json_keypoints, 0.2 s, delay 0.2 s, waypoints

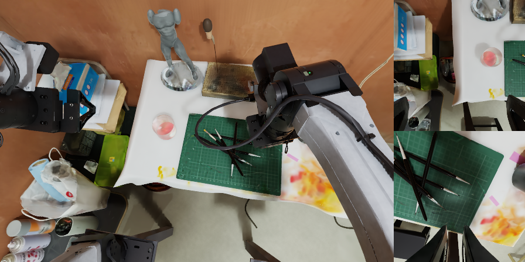R 318 -121 155, 9 -3 -100, 33 -94 6, 17. L 279 280 301, 48 0 -88, 0 -100 0, 98. Camera 133 -20 638, 35 12 -93, 15 -99 -8
{"right": {"points": [307.9, -117.6, 274.6, 312.1, -103.7, 154.0, 324.5, -138.9, 156.2]}, "left": {"points": [221.2, 279.8, 406.4, 278.8, 221.2, 300.8, 278.5, 339.4, 301.2]}}

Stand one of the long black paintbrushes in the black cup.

{"right": {"points": [342.2, -59.9, 234.9, 332.3, -50.7, 114.2, 348.7, -84.1, 116.1]}}
